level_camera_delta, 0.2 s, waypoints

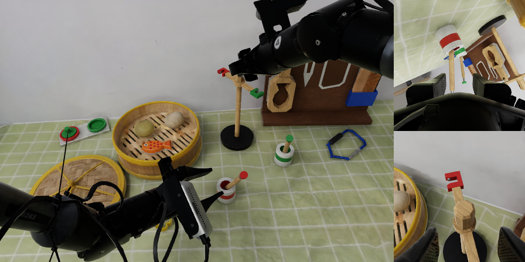R 87 300 482, -30 65 70, 92 -1 39, 42. L -3 442 308, 78 31 55, -39 -45 81, 41. Camera 539, -5 70 71, 100 7 0

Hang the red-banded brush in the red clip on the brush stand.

R500500500500500500499 L502507492499503498499
